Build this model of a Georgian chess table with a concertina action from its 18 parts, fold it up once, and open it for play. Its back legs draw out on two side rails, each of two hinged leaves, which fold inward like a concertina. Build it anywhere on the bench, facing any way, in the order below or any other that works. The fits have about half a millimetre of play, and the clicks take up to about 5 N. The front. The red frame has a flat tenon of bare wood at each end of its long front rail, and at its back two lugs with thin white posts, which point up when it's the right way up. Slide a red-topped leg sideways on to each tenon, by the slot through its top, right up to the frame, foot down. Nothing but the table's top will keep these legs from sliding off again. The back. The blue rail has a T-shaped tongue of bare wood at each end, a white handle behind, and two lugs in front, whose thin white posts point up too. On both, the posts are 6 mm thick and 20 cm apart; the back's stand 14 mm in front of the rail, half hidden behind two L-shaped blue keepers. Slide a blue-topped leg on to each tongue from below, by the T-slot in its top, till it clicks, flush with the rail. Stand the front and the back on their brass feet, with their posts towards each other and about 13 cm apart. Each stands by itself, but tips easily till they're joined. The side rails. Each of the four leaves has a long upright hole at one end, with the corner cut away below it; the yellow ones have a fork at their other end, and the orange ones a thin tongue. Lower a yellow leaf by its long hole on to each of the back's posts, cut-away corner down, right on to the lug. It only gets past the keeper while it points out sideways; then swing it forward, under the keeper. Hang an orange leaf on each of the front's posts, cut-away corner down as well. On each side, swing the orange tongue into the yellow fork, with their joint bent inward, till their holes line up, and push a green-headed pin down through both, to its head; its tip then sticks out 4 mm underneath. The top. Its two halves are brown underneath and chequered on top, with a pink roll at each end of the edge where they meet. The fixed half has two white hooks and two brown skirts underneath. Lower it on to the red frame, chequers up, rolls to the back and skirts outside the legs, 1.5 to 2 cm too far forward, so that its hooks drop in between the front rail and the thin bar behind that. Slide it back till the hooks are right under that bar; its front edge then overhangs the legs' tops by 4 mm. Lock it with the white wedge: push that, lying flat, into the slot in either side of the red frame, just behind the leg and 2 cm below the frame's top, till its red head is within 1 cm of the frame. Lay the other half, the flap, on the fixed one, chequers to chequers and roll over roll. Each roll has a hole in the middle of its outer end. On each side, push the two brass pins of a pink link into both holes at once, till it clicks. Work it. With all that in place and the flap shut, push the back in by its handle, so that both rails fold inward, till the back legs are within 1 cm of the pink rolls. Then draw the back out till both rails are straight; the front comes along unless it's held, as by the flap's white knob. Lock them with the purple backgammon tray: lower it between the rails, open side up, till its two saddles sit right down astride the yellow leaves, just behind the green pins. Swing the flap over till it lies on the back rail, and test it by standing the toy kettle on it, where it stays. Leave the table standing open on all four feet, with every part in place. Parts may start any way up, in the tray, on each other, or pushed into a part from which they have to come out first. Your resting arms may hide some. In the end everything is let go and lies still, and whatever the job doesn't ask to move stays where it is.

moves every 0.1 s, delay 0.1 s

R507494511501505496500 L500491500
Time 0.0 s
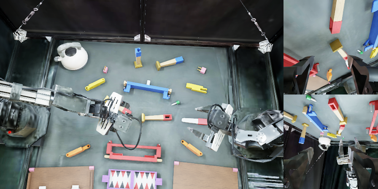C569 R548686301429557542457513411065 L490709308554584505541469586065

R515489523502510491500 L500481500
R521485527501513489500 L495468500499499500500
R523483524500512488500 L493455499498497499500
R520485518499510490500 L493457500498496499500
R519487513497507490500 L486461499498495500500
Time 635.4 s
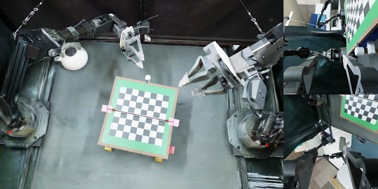C569 R530621302425559470565574483047 L506679350559500419497600498047

R486489479493494511500 L498458479494493502500
R490492484495495508500 L499469482495496501500
R491491485494496508500 L497470482495496501500
R490489485493496509500 L494469480493494503500
R488486482492496511500 L492462477492493503500
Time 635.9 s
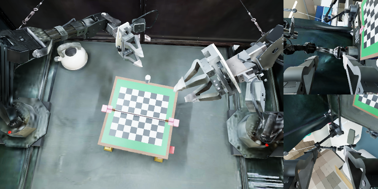C569 R525616297420546462555581481047 L505665345566495425495599489047

R491491486494497508500 L494472481495495502500
R491490488493498508500 L492475480494495502500
R491488488492498509500 L489474477491494503500
R489485487491498511500 L486469474490492503500
R493490489493498508500 L490478480493494502500
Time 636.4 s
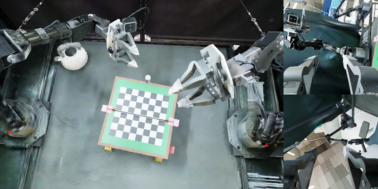C569 R520610293415529456543587475047 L501651338574490433493597478047

R491486490490500510500 L486481478490494505500
R488481491487501513500 L481483474486493509500
R486477494484503514500 L480488473484493512500
R487477497482504514500 L483497475485494514500
R487481504481507512500 L486507479485495516500
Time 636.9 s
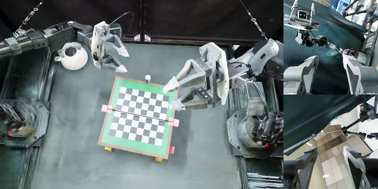C569 R515602290411506455526588461047 L493641329582488444486591460047

R487486509480508511500 L487512482485495517500
R488492514480510508500 L487517484484495518500
R489496517480511506500 L487519485484495518500
R489503520480512503500 L487522485484495517500
R490509522480513500500 L486522485485495517500
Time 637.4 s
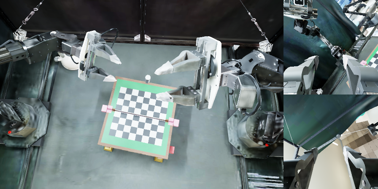C569 R510596296406481471504577436047 L486643323588497453471574439047

R490518523481513497500 L485525486484494517500
R491524522481513495500 L485526487484493517500
R492533520482512492500 L485527488484493516500
R494538516483510490500 L485528489484493515500
R497528509489506492500 L490524492489495511500
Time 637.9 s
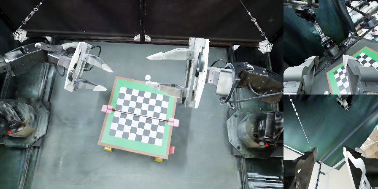C569 R505605308402481497492557418047 L479648319593507463465551421047

R499529505490505491500 L490525493489495511500
R499535504489505489500 L488527492487495512500
R499532502490504491500 L489526493488496511500
R501534502491504490500 L488526493488495511500
R502537502490505489500 L487528493487493511500
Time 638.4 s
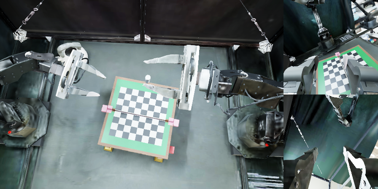C569 R504618312400495508490544411047 L474654317594514470467533412047

R502533501492505490500 L488527494488494510500
R504535501492505490500 L488530494488494510500
R506539502490506489500 L487534495486493511500
R506534501492505490500 L488532494487494511500
R507534501492506490500 L491540493488497510500
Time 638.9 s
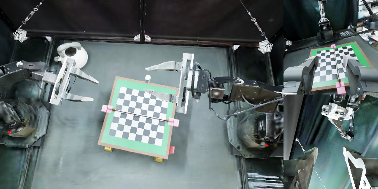C569 R506633315402512518487533406047 L468661316595520478475515404047

R510536502492507490500 L494548492489499509500
R510535501493507490500 L495550493489500509500
R512536501494507490500 L498548493491501507500
R514538501494508489500 L500546494493502505500
R514535501495507490500 L501541495494502504500
